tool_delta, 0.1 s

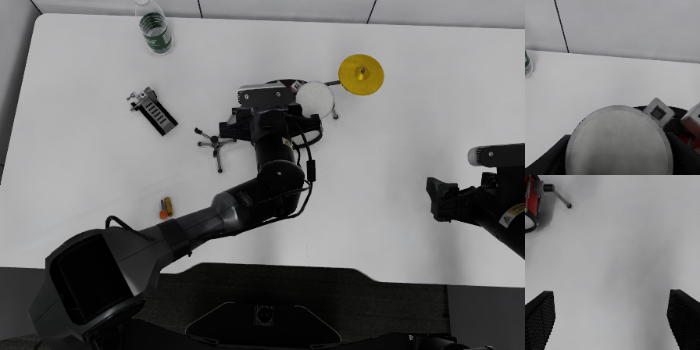R 291 590 150, -7 82 57, 99 2 10, 76. L 6 673 316, -8 54 84, 100 0 10, 57. Camera 864, 0 96 27, 100 0 0

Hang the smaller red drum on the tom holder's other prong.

R500500500500500500499 L499500501501497502459
